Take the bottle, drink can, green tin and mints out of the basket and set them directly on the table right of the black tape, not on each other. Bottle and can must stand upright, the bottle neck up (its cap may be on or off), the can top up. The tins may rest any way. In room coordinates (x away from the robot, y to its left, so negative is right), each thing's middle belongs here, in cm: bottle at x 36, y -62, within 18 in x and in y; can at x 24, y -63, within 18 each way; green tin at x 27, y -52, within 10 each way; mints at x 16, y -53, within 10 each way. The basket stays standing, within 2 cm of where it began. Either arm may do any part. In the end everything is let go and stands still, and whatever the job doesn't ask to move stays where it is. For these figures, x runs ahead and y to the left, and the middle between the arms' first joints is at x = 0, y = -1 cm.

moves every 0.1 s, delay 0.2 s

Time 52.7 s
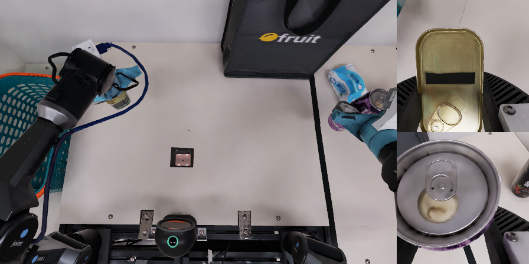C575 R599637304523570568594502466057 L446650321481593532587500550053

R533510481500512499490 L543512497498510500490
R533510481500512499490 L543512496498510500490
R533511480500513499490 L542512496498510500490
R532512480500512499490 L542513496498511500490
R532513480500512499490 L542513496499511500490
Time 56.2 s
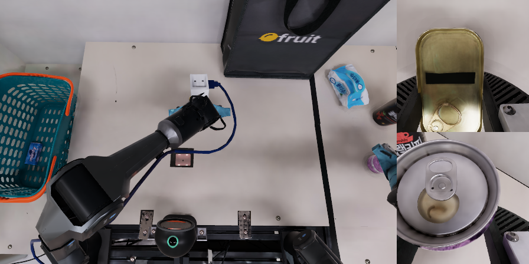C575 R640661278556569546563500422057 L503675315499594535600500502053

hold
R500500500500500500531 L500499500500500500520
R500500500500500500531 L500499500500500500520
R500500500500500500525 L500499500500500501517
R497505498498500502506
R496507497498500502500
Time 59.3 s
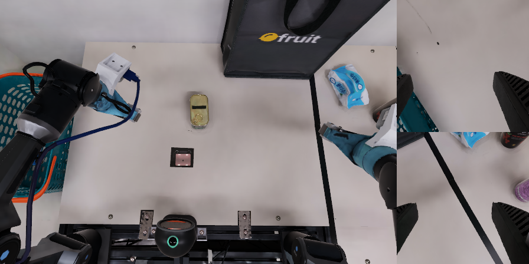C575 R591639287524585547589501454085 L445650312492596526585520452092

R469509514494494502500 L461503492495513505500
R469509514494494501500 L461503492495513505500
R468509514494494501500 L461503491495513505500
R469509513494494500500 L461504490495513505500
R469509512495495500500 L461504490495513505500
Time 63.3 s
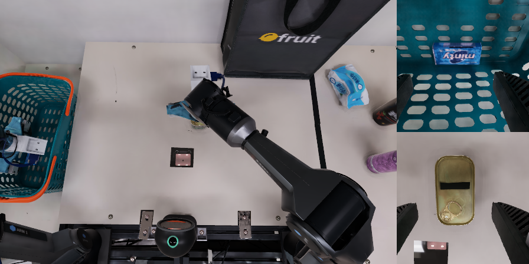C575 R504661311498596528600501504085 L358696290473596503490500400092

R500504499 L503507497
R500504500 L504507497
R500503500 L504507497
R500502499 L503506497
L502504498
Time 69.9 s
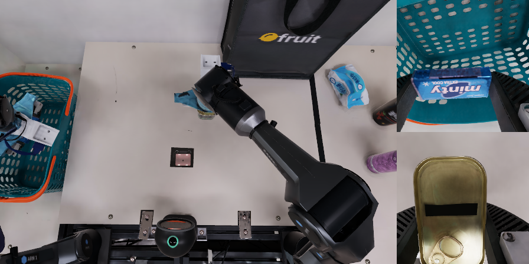C575 R509658316499596528600502498053 L381666299467593512465500406078

R539493500499513500490 L533477505500509501490
R540497499498514500490 L533479504500509501490
R541500498498515500490 L537484503500510501490
R543502497497515499490 L540488502500510500490
R542503496497515499490 L541490502499510500490
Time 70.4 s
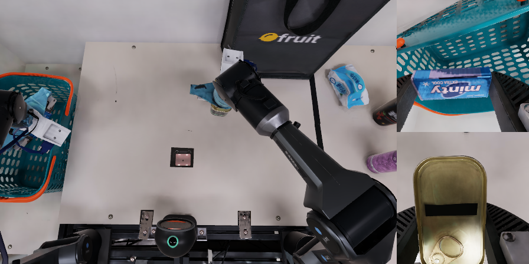C575 R520654317500596529598505483053 L395657301467593516453499412078

R542504496497515499490 L541494501499510499490
R543504495498516499490 L542496500498510499490
R543505495498516499490 L542497501499510499490
R543505495497515499490 L543498500499510499490
R543505495498515498490 L543500500499510498490
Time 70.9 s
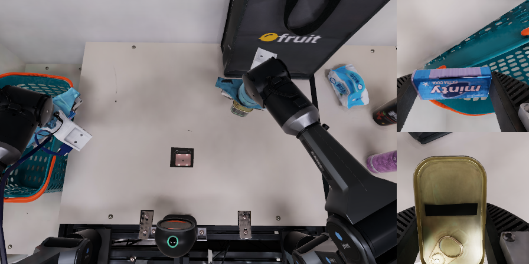C575 R534653317504596527593506465053 L411654301470593520440498420078

R542506495498515498490 L543501499498510498490
R542507493497515498490 L543501498498510498490
R543507494497515498490 L544502498498510499490
R543507493498515498490 L543504498498510499490
R543507492498515498490 L543506497498510499490
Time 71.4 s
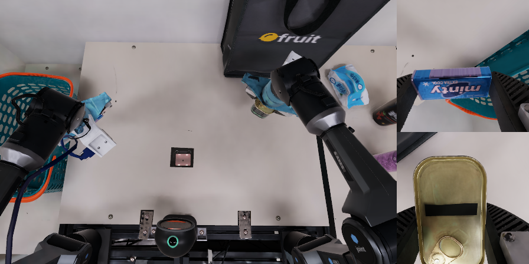C575 R550654316510597524582506444053 L431653301476594523426497433078

R543507491497515498490 L543507496498510499490
R541507492498515498490 L542508496498509499490
R541507492498515498490 L543508496498509499490
R542507490497516497490 L543508495497510499490
R541507490497515498490 L543508495497510500490
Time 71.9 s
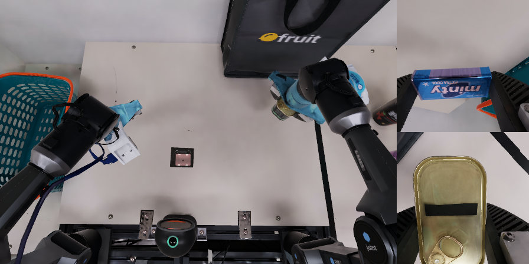C575 R566655314515597520569505427053 L449654299481595525416498446078

R541508489497515498490 L543508494498510500490
R542509487497515498490 L543508493498510500490
R541509487497515498490 L542508493498509499490
R541509487497515498490 L542509492498509499490
R540509487497515498490 L543509491498509500490
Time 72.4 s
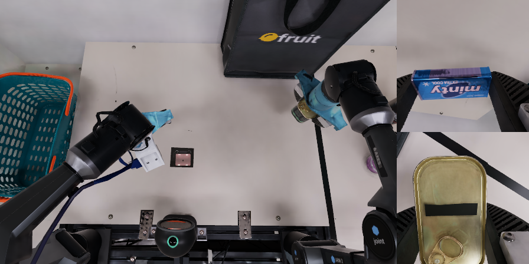C575 R581656311519597515551504414053 L467656297487596526408498461078

R540510487497515498490 L542509491499509500490
R540512486496515498490 L542509491499509500490
R540514485496515498490 L542510490499510500490
R539515485496515498490 L542510490499509500490
R539516485496515498490 L542511490499509500490
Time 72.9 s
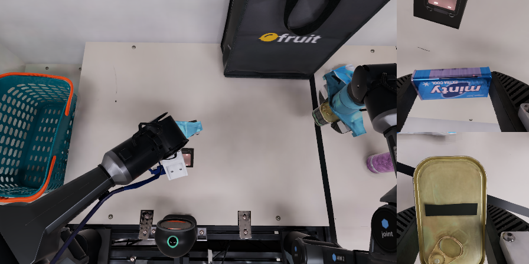C575 R596657308522597511532503405053 L485658293492596527403499475078

R538517486496515498490 L542512490499510500490
R538518486497515499490 L542512489499510500490
R536519487497514499490 L540514489499510500490
R535518488498513498490 L539515489500509500490
R533522488498512498490 L538519490500509500490
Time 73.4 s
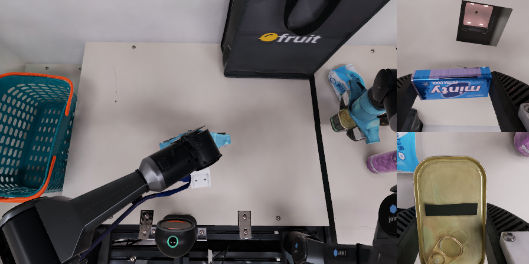C575 R610661303525597504511501401053 L502661289496596527401499489078

R530524489498510499490 L535521492501509500490
R522522490497507499490 L526518495501506500490
R515521490496505499490 L520517498501505499490
R510521491496504500490 L516517499501503499490
R507520491497502500490 L513516501501503499490
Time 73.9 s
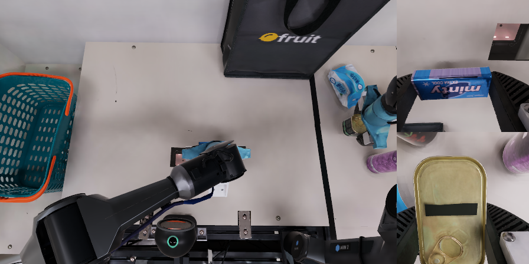C575 R621667301526596501496502400053 L514668284498596526400498500078

R506519491497501500490 L511516501
R504519492497501500490 L507515503
R503518493496501500490 L504515503
R503518493496500500490 L502515503
R503516492496500500490 L501514503
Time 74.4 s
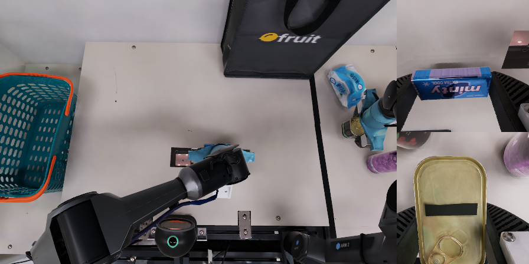C575 R623671301526597501494502400053 L517672284500597526400499503078

R502515492497500499490 L500514504
R501516492497500499490 L500514504
R501516493496500500490 L499514504
R501513493496499500490 L499512504
R500511493496499500490 L499509504
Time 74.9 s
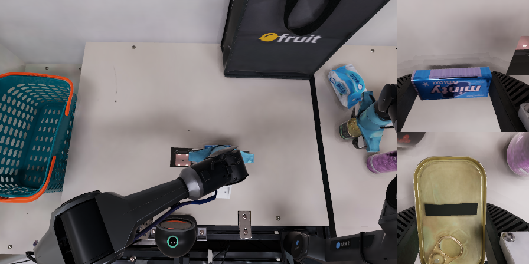C575 R623675300527596500493502400053 L518676284500597526400499504078

R501509494497499500490 L499507504
R501509494497499500490 L499507504
R500509493496499500490 L499506504
R500509492496499500490 L499505503
R500507493497500500490 L500503502
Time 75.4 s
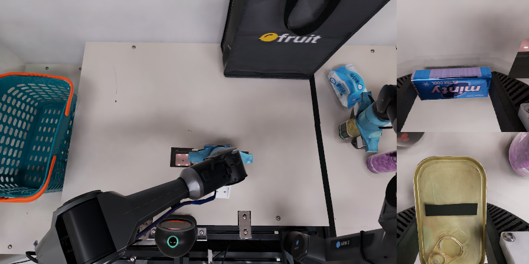C575 R623676301527596500493502400053 L518677284500596526400499504078

R500504496 L500502501
R501502499
hold
hold
hold
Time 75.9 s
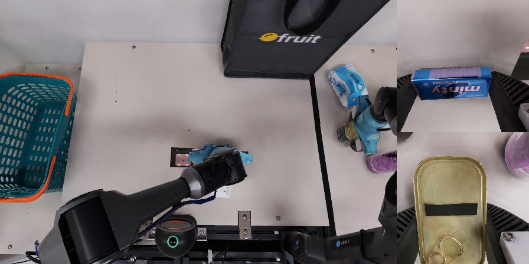C575 R623678299526596498494499400053 L518678284500596527400499504078

hold
R500499500500500500521 L500500500500499500515
R500499500500500500521 L500500500500499500515
R500499500500500500517 L500500500500499500512
hold
hold
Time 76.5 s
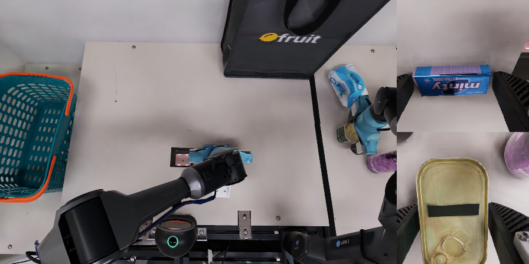C575 R623678299527596497494499400070 L518678284500596527400499503090

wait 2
R499490500 L501491497
R499479500 L502482494
R495468499 L501471494
R490462497 L499462492
R479465496500499503500 L494457494499500498500
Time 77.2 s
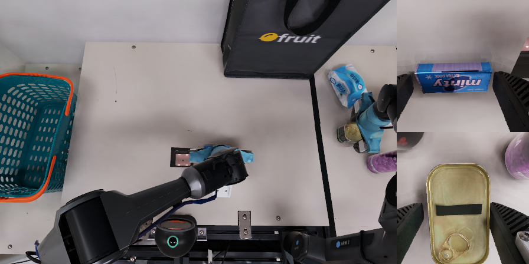C575 R624674300528596499493501400072 L518677284500596527400499502091

R471470496501498504500 L490458497499499496500
R460481496502497506500 L482461501499496494500
R454490496502497507500 L476463505500494493500
R451497494501498507500 L472466506500493493500
R449503493500499508500 L470472505499493493500
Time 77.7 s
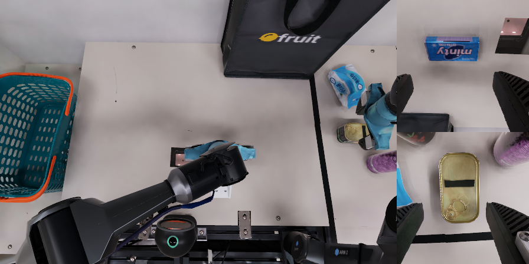C575 R616660300526597503494505400072 L515661285504596529400504499091

R449505492500500508500 L469476504499493493500
R450506491500500508500 L469479503499493493500
R451507491499500508500 L470481503500492493500
R451507491499499508500 L472482504501492492500
R451507491498499508500 L474482504501492491500
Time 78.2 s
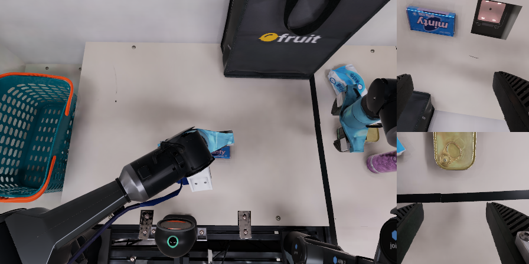C575 R598659299518598506496507400072 L502650289508595530402512488091

R451507490498500509500 L473483504501492491500
R451506490498500509500 L472484504501491491500
R451506488497500508500 L472485504501491491500
R451506488497500508500 L473485503502491491500
R451506487497500508500 L473486503503491490500
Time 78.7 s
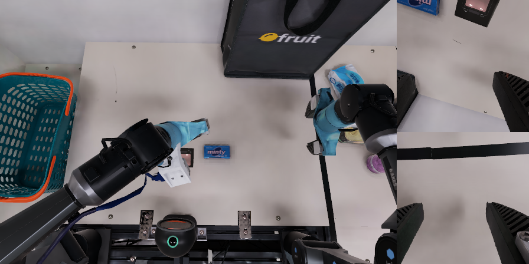C575 R579661297508599507497507400072 L489644291512593534405521476091

R452506486497500508500 L473486503503491490500
R452505486496500508500 L473487503503491490500
R452504486497500508500 L474487502503491491500
R453504486497500508500 L474488502503491491500
R454504486496500508500 L476488501503492492500
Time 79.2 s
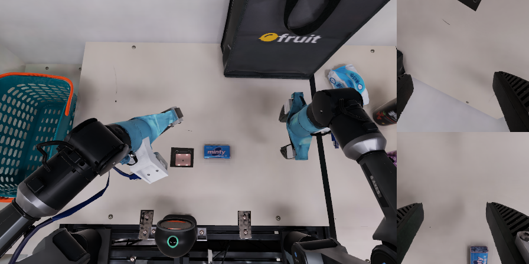C575 R561662294499600506498506400072 L476639294517591539413532463091

R455504487497500508500 L477489501503492492500
R454504487497500508500 L479490501504493492500
R453504487497500508500 L479490501504493492500
R461505489497501507500 L485491500503494494500
R467505490497501505500 L489492500503495495500
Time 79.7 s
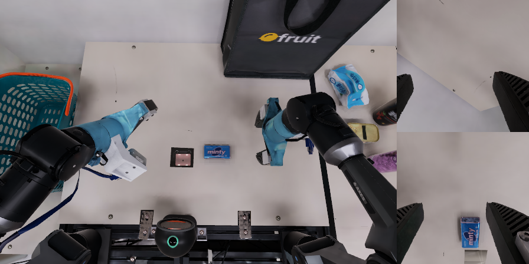C575 R543662290490599503499503400072 L465636295519587545421541454091

R471506491497501505500 L491493500503496495500
R474505492497500504500 L492495499503496495500
R476505494497500504500 L493495499502497495500
R479504494497500503500 L494494499502497496500
R481504495498501503500 L495494500502498496500
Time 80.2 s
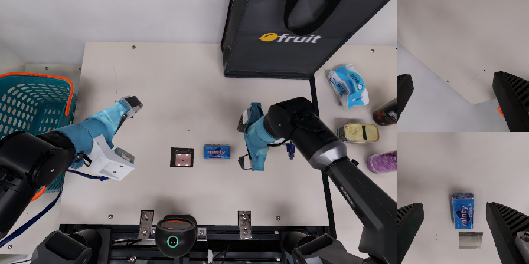C575 R533662287484599502498502400072 L459634295519585548427545449091

R484504495498501503500 L496495499503498496500
R487504496498501502500 L498496499502499497500
R488504496498500502500 L499496499502499497500
R488504496498500502500 L498495500502498497500
R487503496498500503500 L497495499502498496500
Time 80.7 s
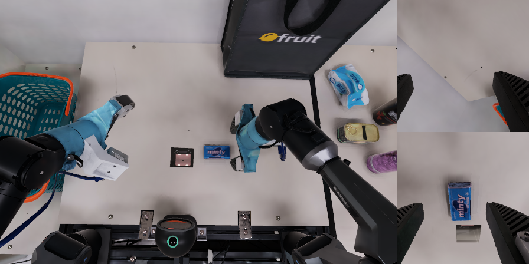C575 R527662286481598501498501400072 L456633295519584550430548447091

R486503496498500503500 L497495500502498496500
R489503496 L500496499502499497500
R492504497 L502496499502500497500
R494504498 L503496499502500498500
R494504498 L503496500
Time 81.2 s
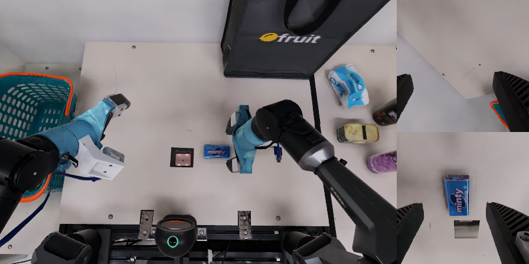C575 R524662285479598501499500400072 L454632295519584552432549445091

R495503497 L503497500
R495503497 L502497500
R496503498 L502497500
R497502499 L502498500
R499501499 L502499500
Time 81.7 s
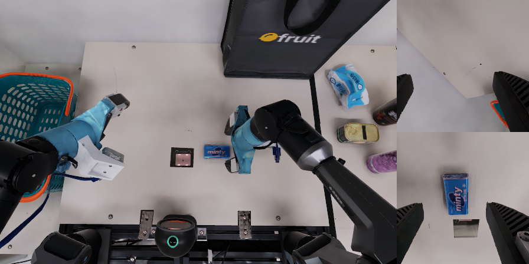C575 R523663285479598500499500400072 L454632295519583553433550446091

hold
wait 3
R494511501500498499500
R487522503500495498500
R484533503500495498500
R486539503500496498500
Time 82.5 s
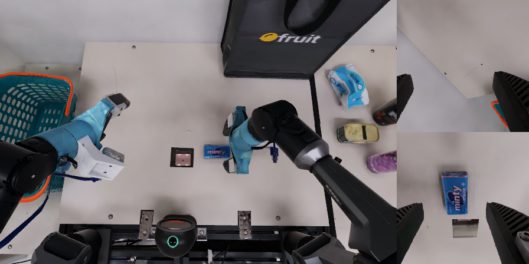C575 R522665285479598499500499400072 L454632295520582553433551446091

R492530502501497498500
R496523500
R499517499
R501514498
R501512498
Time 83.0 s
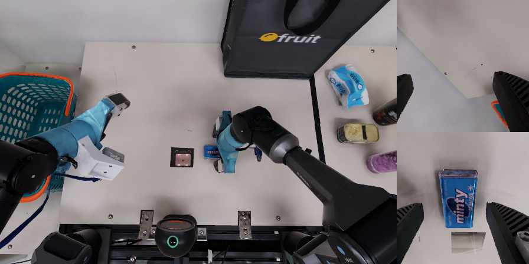C575 R516676286480598499503499400072 L454632295520582553433551446091

R501508498
R501505498
R502503497
R502503497
R502503497499499500460
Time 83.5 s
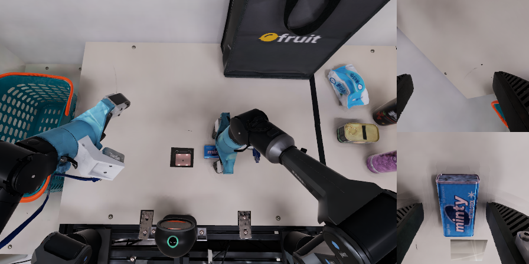C575 R516679286481598499503500400072 L454632295520582553433551446091

R502502498499499500460
R501501499500500500460
R501501500500500500460
R501501500500500500461
R501500500500500500461
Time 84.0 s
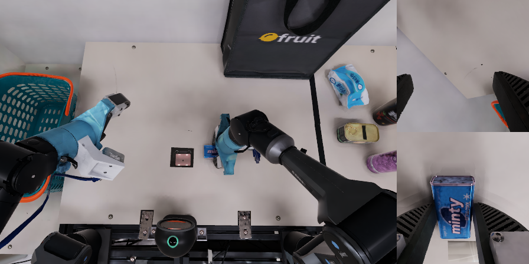C575 R516680285481598498504499400040 L454632295520582553433551446091

R500494500
R498487500
R501477500
R503467501500501500490
R509465500500503500490
R515469500500504500490
R514479501501504500490
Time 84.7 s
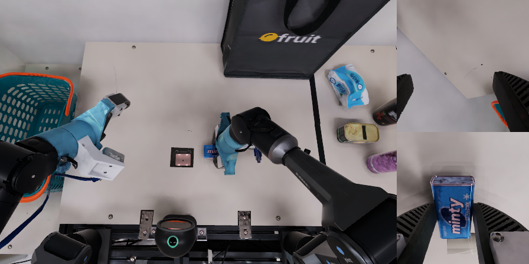C575 R516675285480598497504498400040 L454632295520582553433551446092

R509486502
R504491502
R504494501
R504494501
R503495502
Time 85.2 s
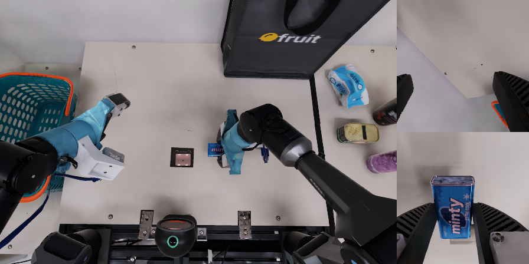C575 R519670285480598498502499400040 L454632295520582553433551446092

R502497502
R500497502
R499498502
R499498501
hold
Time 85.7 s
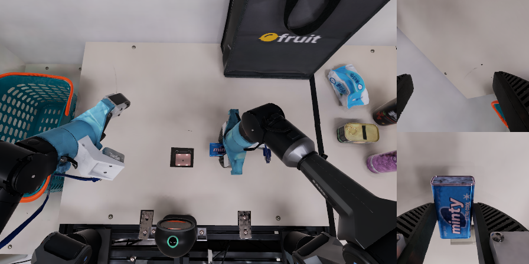C575 R520669285480598498501498400040 L454632295520582553433551446092

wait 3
R512495498499503500490
R525490496499506500490
R537489493498509500490
R542493489497509499490
R543497487496509499490
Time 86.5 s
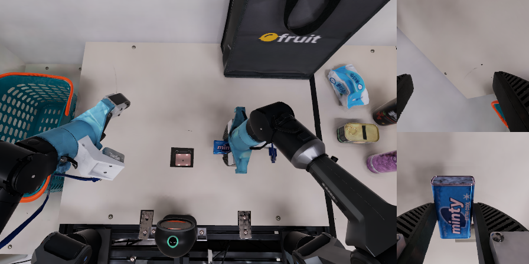C575 R524665286479598501496500400040 L454632295520582553433551446092

R542499487497509500490
R542501486497509500490
R541502486497510500490
R540503485497510500490
R540503484498510500490
